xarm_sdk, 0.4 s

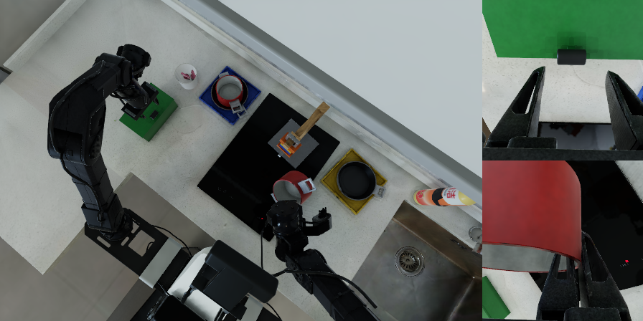R 311 -69 145, 53 14 -84, -60 -63 -48, 5. L 315 445 123, 1 -1 -100, 100 -3 1, 48. Camera 235 47 900, 14 9 -99, 56 -83 0
right.set_servo_cartesian([310.7, -69.2, 145.0, -150.0, -14.7, -52.0])
right.set_gripper_position(44)
left.set_servo_cartesian([314.6, 445.1, 123.1, 179.6, 0.8, 88.2])
left.set_gripper_position(405)

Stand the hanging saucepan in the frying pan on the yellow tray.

right.set_servo_cartesian([338.2, -113.8, 135.0, -155.9, -0.9, -62.0])
right.set_gripper_position(0)
left.set_servo_cartesian([314.0, 444.9, 120.7, 179.4, 0.7, 88.2])
left.set_gripper_position(406)
